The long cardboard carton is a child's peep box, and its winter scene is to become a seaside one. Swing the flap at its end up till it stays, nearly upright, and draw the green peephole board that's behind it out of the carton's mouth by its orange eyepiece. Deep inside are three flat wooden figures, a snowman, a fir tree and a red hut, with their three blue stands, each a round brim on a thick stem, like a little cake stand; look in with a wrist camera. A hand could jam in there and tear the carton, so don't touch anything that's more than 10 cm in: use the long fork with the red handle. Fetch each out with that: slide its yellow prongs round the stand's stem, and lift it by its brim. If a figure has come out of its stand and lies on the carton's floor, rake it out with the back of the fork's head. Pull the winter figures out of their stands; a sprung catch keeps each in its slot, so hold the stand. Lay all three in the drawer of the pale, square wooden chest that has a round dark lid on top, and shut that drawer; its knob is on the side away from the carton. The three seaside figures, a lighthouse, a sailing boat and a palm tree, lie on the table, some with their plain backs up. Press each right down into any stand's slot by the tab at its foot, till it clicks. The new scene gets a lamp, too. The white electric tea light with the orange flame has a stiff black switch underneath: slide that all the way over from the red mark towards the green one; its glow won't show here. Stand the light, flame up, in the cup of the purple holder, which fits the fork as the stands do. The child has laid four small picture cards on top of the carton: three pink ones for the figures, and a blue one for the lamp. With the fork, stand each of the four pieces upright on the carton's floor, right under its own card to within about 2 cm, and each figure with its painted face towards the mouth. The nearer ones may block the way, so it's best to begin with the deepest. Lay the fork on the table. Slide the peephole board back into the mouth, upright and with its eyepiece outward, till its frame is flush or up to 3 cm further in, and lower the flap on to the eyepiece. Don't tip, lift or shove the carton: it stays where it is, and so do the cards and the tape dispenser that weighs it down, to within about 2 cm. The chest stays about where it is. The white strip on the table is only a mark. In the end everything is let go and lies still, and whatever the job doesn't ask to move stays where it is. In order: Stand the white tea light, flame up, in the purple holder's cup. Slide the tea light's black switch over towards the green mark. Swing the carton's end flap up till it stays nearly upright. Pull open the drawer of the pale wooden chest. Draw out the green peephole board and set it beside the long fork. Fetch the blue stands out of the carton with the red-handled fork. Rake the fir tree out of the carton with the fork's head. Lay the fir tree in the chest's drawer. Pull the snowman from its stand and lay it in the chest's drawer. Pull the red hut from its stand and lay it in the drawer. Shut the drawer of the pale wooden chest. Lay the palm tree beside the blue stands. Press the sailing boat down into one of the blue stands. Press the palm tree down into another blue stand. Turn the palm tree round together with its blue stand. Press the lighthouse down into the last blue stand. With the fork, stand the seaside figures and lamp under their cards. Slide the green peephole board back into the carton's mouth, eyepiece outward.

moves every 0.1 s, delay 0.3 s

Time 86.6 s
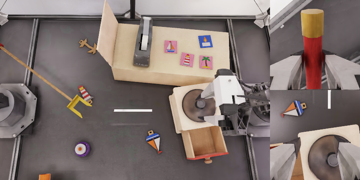C572 R544638284444583501500498600044 L362677358498600500557501582022

L475512518500483501490
L480510517499487501490
L487507511499492500490
L490506510499493500490
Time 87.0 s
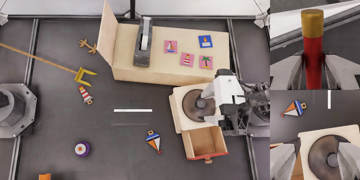C572 R544638284444583501500498600044 L353681362497600500537501593022

L491505510500493500490
L492505510500493500490
L493505509500494500490
L493504508499495500490
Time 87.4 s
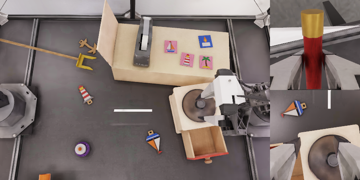C572 R544638284444583501500498600044 L347683367496600499523501597022

L494504508499495500490
L494504508499495500490
L494504506499495500490
L496503504
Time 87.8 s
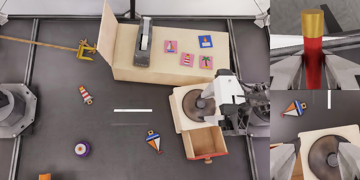C572 R544638284444583501500498600044 L345684369496600500516501599022

L498502503
L499502502
L500502501
L500502501
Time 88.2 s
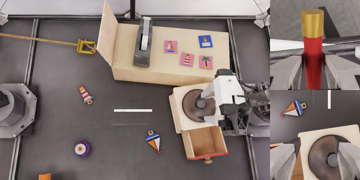C572 R544638284444583501500498600044 L343685371495600500512501599022

hold
hold
hold
L500502501
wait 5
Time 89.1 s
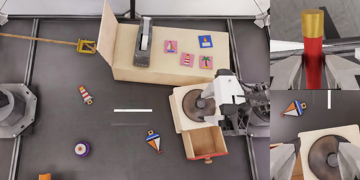C572 R544638284444583501500498600044 L343685371495600499511501599022

hold
L514500498
L527498496
L539498494
L543497494
L543498494
L543500494
L544501494
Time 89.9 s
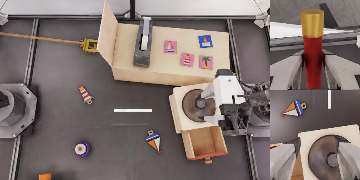C572 R544638284444583501500498600044 L351685371495600498510502600022

L544501495
L544501496
L544502496
L529502495
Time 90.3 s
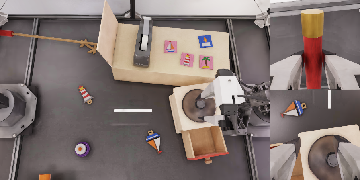C572 R544638284444583501500498600044 L366685370495600499510502600022

L529502496
L533503496
L530503496
L533504497
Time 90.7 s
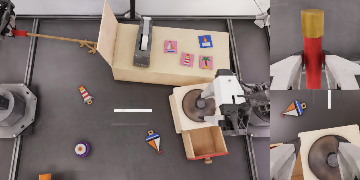C572 R544638284444583501500498600044 L378685370495600499510502599022

L535506497
L529505498
L528505497
L524505498
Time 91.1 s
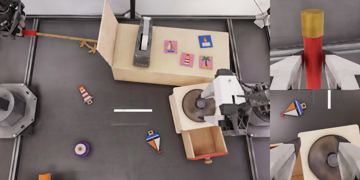C572 R544638284444583501500498600044 L389685370495600499509501600022

L527506497
L529506497
L526504496
L524502497
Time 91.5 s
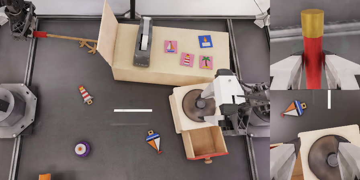C572 R544638284444583501500498600044 L397687370494600499510502600022

L521502497
L521502496
L521501496
L521501495
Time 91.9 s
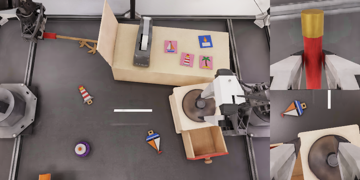C572 R544638284444583501500498600044 L406688369494600499510501599022

L521501495
L521502495
L521502495
L522502495
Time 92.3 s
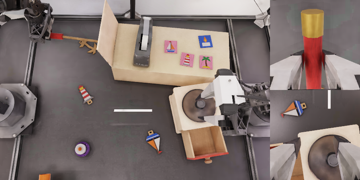C572 R544638284444583501500498600044 L414688369494600500510501599022

L521501495
L520501495
L514501496
L512501497
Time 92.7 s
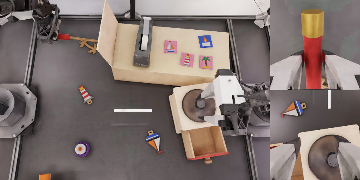C572 R544638284444583501500498600044 L420688368494600500510501599022

L511501497499501499490
L511500497
L509500496
L508499497499500498490
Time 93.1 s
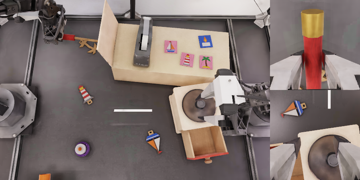C572 R544638284444583501500498600044 L425688367494600500511501599022

L508498497
L507498497499501497490
L508497497500501497490
L505499497
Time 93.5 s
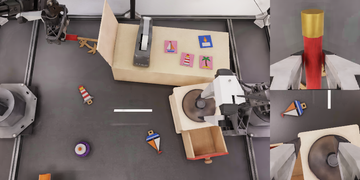C572 R544638284444583501500498600044 L428688367496600499511501599022

L504498498
L503498498
L503498498
L503498497
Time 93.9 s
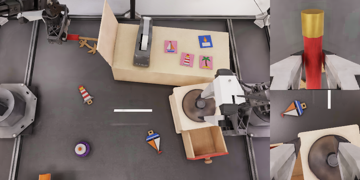C572 R544638284444583501500498600044 L429688367498600499510501600022

L502499497
L502498497
L502498497
L502498497
L502498497
L501499497
L502498497
L501499498
L500499498
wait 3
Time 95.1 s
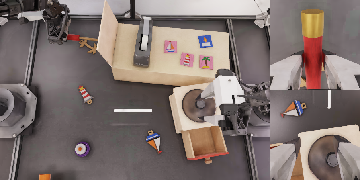C572 R544638284444583501500498600044 L430687367499600499510501599022

hold
hold
hold
hold
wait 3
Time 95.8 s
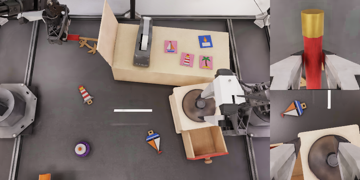C572 R544638284444583501500498600044 L430687366499600499511501599022

hold
L485500501
L471500502
L471500504
L466500505
L463500504
L469500503
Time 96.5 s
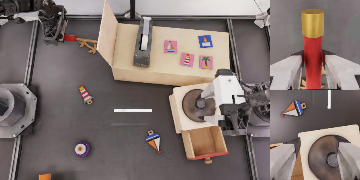C572 R544638284444583501500498600044 L427687366499600499513501599022

L466500504
L463501503
L469501502
L466502502
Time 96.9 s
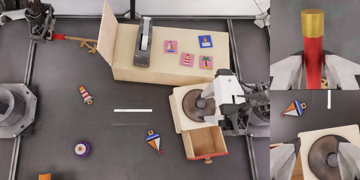C572 R544638284444583501500498600044 L415687367499600499512501599022

L463501502
L469501503
L466502502
L464501502
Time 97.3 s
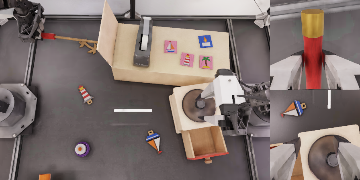C572 R544638284444583501500498600044 L406687368499600499513501599022

L469501503
L466501502
L463501502
L469501502
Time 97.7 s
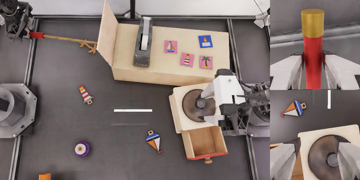C572 R544638284444583501500498600044 L393687369499600499513501599022

L466502502
L464501503
L469501503
L466501504
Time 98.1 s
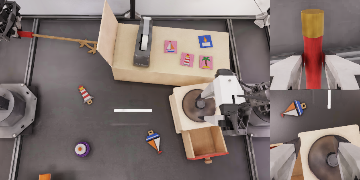C572 R544638284444583501500498600044 L383687370500600499512501599022

L463502506
L468502506
L469501499499503500490
L470499493499509500490
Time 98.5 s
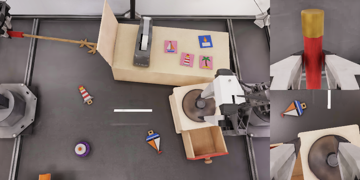C572 R544638284444583501500498600044 L372686370500600499513501599022

L477499486499512500490
L486499482500513500490
L505500476500513500490
L517501470500513500490
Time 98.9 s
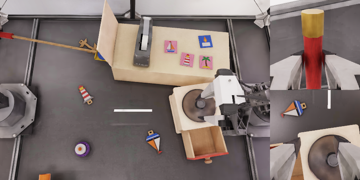C572 R544638284444583501500498600044 L363686369500600498521502598022

L515502479500508500490
L520502481500506500490
L526503480499503500490
L526503481
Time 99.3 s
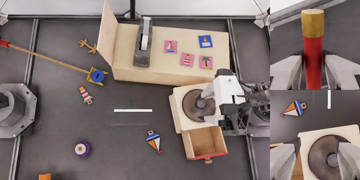C572 R544638284444583501500498600044 L364686360500600499536501593022

L528503480
L530503478
L527502481
L529502482
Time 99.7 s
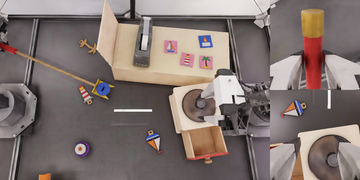C572 R544638284444583501500498600044 L372686354500600499540501591022

L531503480499498500490
L528503482
L529503482
L531503481498498500490
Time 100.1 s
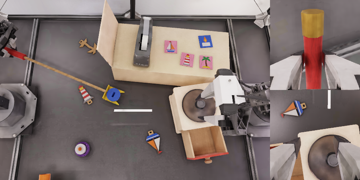C572 R544638284444583501500498600044 L382685347500600500540501592022

L527504482
L527503482498499501490
L526503483
L526504484
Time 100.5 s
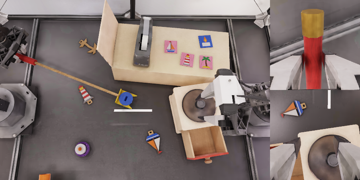C572 R544638284444583501500498600044 L393685342500600500538500592022

L517504487
L513506490
L510508492
L510508492
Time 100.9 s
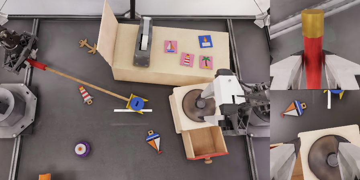C572 R544638284444583501500498600044 L403685336500600500538500593022

L508508493
L506508494
L505509494498499502490
L504508495498499502490
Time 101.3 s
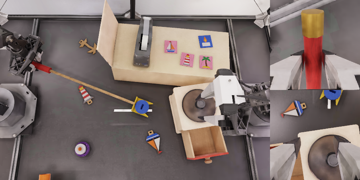C572 R544638284444583501500498600044 L407686334500600501538499593022

L502508496498499503490
L499508497498499503490
L497507498499500504490
L496506498498500504490
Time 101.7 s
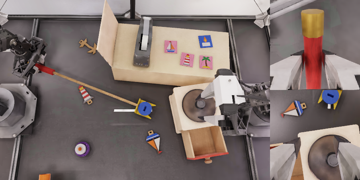C572 R544638284444583501500498600044 L409687333500600501538499593022

L497506498498499504490
L497505499498499504490
L497504499499499503490
L498504499
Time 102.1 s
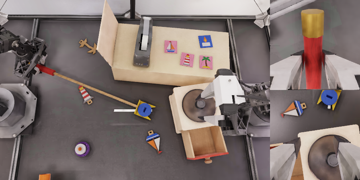C572 R544638284444583501500498600044 L409687333498600502538499593022

L498504499
L498503499
L498504499498500502490
L498504499498499502490
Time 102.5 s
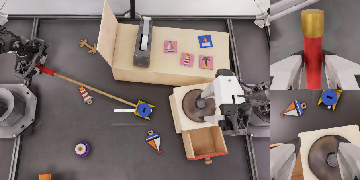C572 R544638284444583501500498600044 L409688333497600502537499593022

L498504498498499502490
L498504499498500502490
L497504499498500502490
L498504499498499502490
L498504499498499502490
L498503499
L498504499
L498504499498500502490
L498504499
L498504500
L498504500
L498504499
L498504499
L498504499
L498504499498499502490
L498504500
L498504499
L498504500
L498504499
L499504500
L501505500
L501505500
L501504501
L500503502
L500503502
L500503502
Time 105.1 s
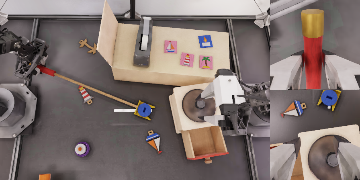C572 R544638284444583501500498600044 L409688332496600501537500593022

L500503502
L500502502
L500502502
L500502501
L500501502
L500501502
L500502502
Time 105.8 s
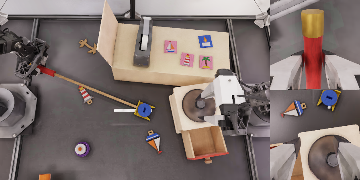C572 R544638284444583501500498600044 L409689332495600501537501593022

L500501502
L500501502
hold
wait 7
L492500503
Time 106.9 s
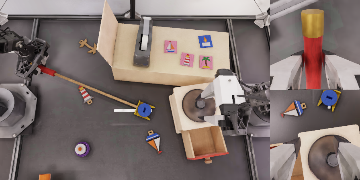C572 R544638284444583501500498600044 L409689333495600500537501593022

L483500506
L476500508
L473501507
L471502505
L471501506
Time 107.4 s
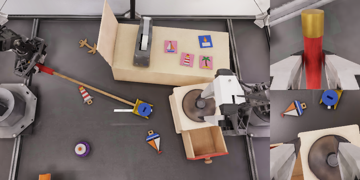C572 R544638284444583501500498600044 L407689335495600501537501593022

L467500507
L464499508
L464494513500500501490
L466489518
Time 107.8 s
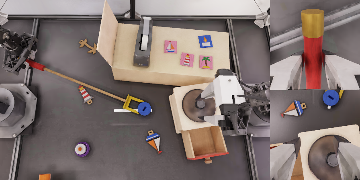C572 R544638284444583501500498600044 L397688338495600501537501593022

L467486522
L478490516
L477494515
L473496517
